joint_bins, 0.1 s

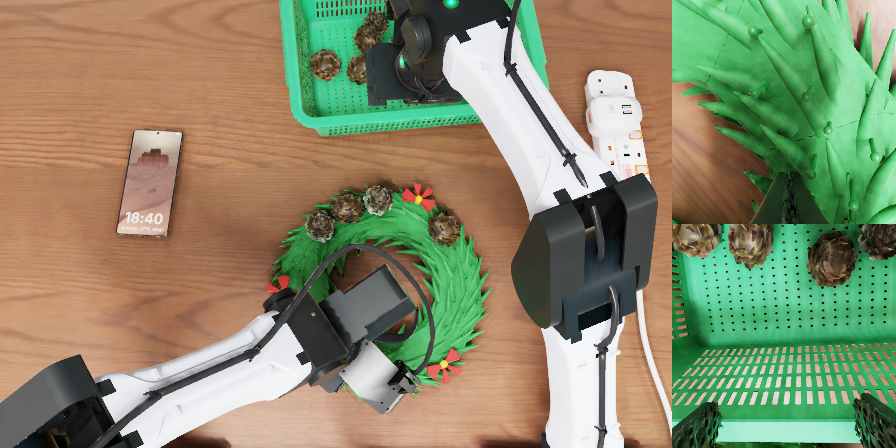R joints 22 128 121 -66 -1 17, 471 -65 130, 25 10 -96, 9 -99 -8, 63. L joints -58 88 47 -33 0 75, 163 0 50, 14 -21 -97, -73 64 -25, 0. Camera 34 30 899, 32 -1 -95, 0 -100 1

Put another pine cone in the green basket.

128 117 114 119 128 125 207 128 129 128 129 128 128 0
